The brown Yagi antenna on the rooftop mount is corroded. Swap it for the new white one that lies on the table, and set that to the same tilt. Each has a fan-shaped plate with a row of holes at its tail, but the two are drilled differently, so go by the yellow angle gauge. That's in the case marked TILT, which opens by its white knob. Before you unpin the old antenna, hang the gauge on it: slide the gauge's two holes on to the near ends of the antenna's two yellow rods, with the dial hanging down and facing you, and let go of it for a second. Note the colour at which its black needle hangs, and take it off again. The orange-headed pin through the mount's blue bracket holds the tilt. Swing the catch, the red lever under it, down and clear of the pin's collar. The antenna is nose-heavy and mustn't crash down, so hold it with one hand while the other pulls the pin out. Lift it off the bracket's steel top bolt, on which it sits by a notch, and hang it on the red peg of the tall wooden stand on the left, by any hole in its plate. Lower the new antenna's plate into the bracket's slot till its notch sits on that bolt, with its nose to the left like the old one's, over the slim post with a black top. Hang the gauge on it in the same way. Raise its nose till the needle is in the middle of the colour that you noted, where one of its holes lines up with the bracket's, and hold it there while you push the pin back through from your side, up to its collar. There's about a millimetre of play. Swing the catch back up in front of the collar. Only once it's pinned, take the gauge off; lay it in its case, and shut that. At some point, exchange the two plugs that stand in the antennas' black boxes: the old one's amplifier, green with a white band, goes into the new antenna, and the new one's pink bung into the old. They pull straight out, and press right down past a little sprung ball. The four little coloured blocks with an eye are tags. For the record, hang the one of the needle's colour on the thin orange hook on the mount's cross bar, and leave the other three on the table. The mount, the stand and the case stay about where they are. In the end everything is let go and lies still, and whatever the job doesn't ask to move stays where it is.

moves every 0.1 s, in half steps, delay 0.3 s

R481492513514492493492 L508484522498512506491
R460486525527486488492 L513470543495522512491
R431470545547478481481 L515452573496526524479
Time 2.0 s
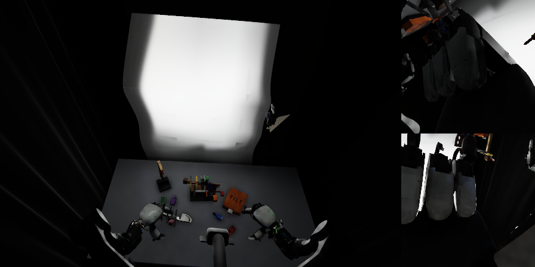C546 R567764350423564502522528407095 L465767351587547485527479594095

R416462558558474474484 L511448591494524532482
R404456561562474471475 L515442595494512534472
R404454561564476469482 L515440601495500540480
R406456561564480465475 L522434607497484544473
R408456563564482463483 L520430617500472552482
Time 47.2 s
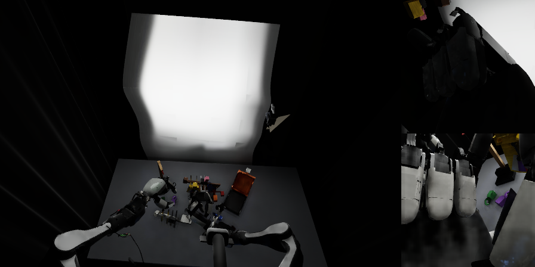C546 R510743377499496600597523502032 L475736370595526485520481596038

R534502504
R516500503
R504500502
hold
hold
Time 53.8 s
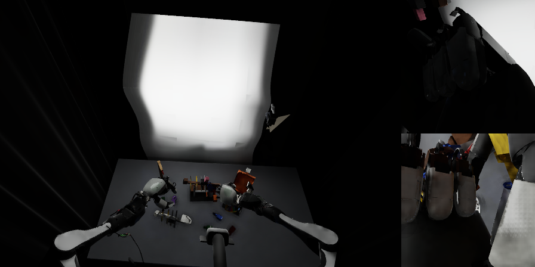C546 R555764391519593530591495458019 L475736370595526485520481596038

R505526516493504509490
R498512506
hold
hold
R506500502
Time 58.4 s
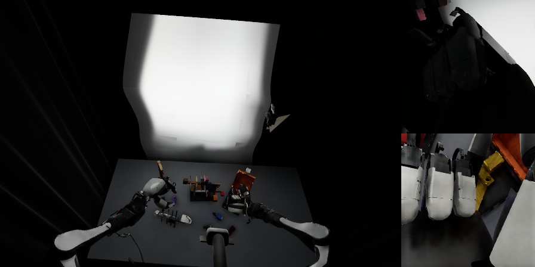C546 R560764396515516598566425502033 L475736370595526485520481596038

R492492495540456447505
R492496495540456449505
R492498495540458449505
R494500496540458449505
R490500497540456447505
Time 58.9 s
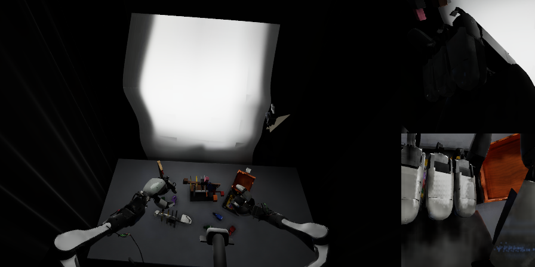C546 R556761394474483595526404490033 L475736370595526485520481596038

R488498501540456447505
R488496503542460449505
R488494505543460451505
R488494505543460451500
R488496503544458449500
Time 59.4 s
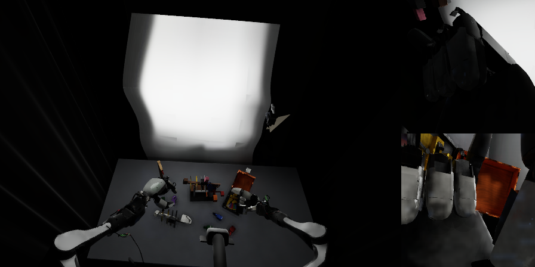C546 R554762391425479563488412455033 L475736370595526485520481596038

R488494503544460449500
R484494501545460451500
R482492499545460453500
R484496499547460451500
R484496499547460451500
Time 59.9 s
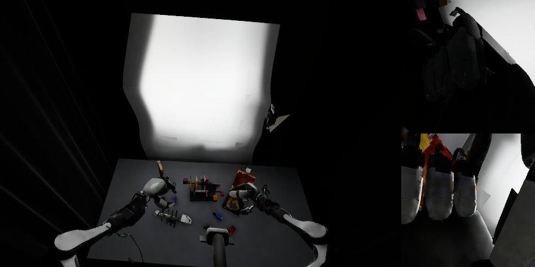C546 R551763391404500529477440423034 L475736370595526485520481596038

R480496499545462453500
R476496500543464457500
R478496500532474470500
R482496499521482480500
R490498499509490491500
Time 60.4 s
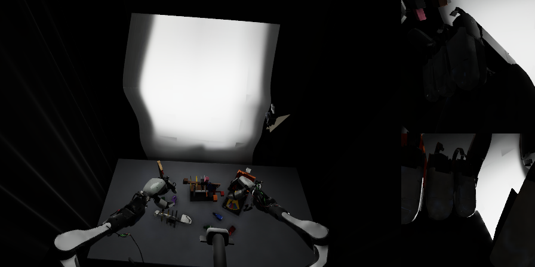C546 R549764391408539502491483402034 L475736370595526485520481596038

R494498500
hold
hold
hold
hold
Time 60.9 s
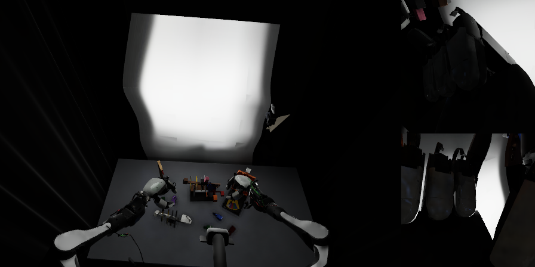C546 R547763391414551498501497400034 L475736370595526485520481596038

R488506501
R480512501500502500500
R472518500
R468518498
R472518498
R476516498
R488510499500500500477
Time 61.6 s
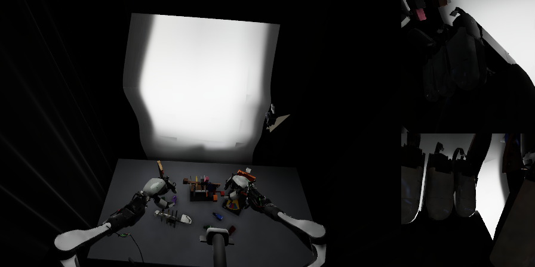C546 R543765391414551499500497400034 L475736370595526485520481596038

R496504500500500500477
R500502500500502500483
R502500502500502500492
R502500502500500500492
R502500502500500500492
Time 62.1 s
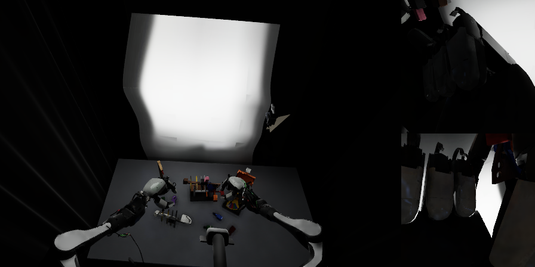C546 R539767391414550498501497400024 L475736370595526485520481596038

R504500502
hold
hold
hold
R498514500
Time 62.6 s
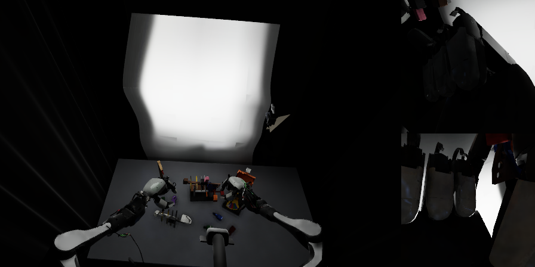C546 R539767391414550498501497400024 L475736370595526485520481596038

R496530500
R492538501
R486544501
R480544499
R476542498
R474536496
R472532496
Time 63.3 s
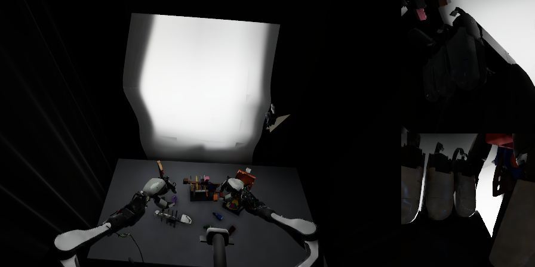C546 R538773391413549499499496400023 L475736370595526485520481596038

R480522497
R488512497
R494506498
R498504498
R498504498
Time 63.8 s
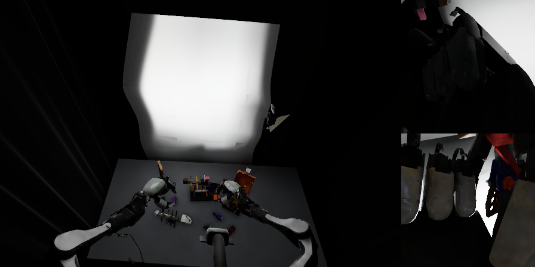C546 R533778391413550499500497400023 L475736370595526485520481596038

R498504498
R498504498
hold
hold
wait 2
R500500500500500500520 L519504515495508508500
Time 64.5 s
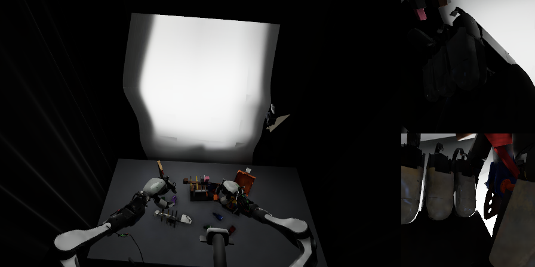C546 R533779391413550498500497400023 L475736370595526485520481596038

R500500498500500500520 L538508529491518517500
R500500500500500500514 L557506546490518533500
R500500498500500500510 L572512551489518549500
R500500498500500500507 L586506556488508559500
R500500498500500500506 L591504564493500573500
R520488499500500500506 L586500580509484592500
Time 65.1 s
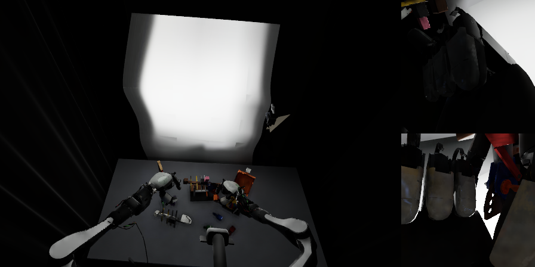C546 R533779391413550499500497400031 L480736376589538477529489595038

R542476497498500500505 L589486588517472599500
R563468487514490493500 L588484586523460597500
R577464480529482484500 L586488582527450590500
R562474471540470473500 L581492560525454570500
R540480469546460467500 L575496539522464551500
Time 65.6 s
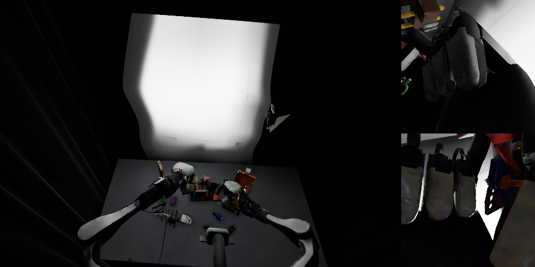C546 R536777390414551497503498400033 L494739388562575478524508597038

R515476479552454464500 L557498514514482527500
R497474486552452464500 L532504498505496510500
R488466495552452466500 L504502500
R484462497550454468500 L490500505
R485442487548454476500 L496500502
